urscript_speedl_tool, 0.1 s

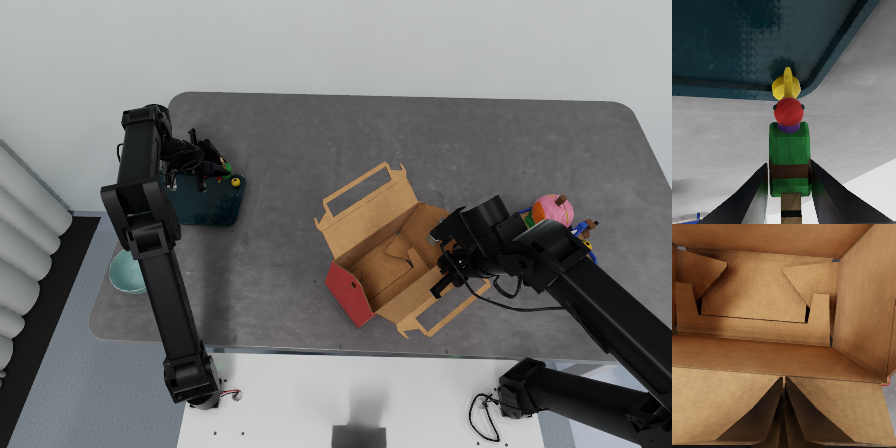R 193 689 337, -32 88 35, 75 1 66, 0. L -283 780 652, 59 76 27, -25 -15 96, 23. Camera 872, -1 85 53, 100 1 0

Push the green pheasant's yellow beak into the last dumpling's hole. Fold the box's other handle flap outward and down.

speedl(in_tool([-0.023, 0.000, 0.056, 0.00, 0.00, 0.00]), a=5) # right
rq_move(255) # right
speedl(in_tool([-0.006, -0.001, 0.002, 0.01, 0.03, 0.07]), a=5) # left
rq_move(224) # left
